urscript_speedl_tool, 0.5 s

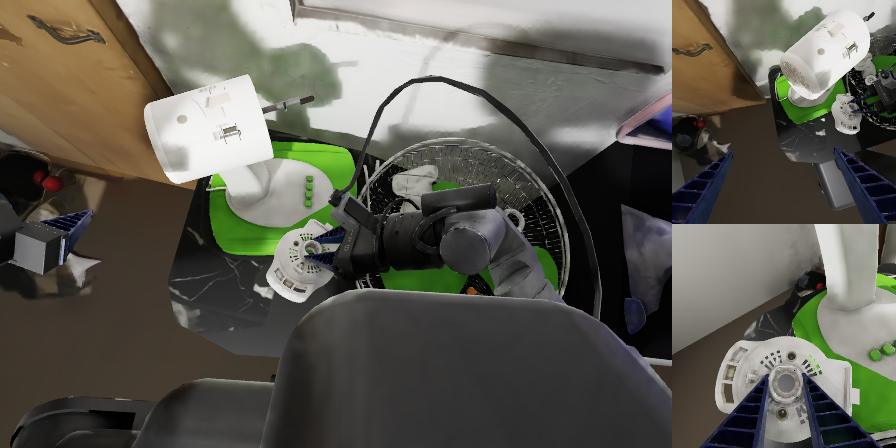R -40 764 143, -86 51 6, 29 38 88, 34. L -287 410 128, 16 84 52, 94 3 -34, 103. Camera 930, 0 97 24, 100 0 0

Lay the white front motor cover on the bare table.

speedl(in_tool([-0.188, -0.065, 0.082, 0.21, -0.62, -0.92]), a=5) # right
rq_move(255) # right
speedl(in_tool([0.000, 0.000, 0.000, 0.00, 0.00, 0.00]), a=5) # left
rq_move(0) # left
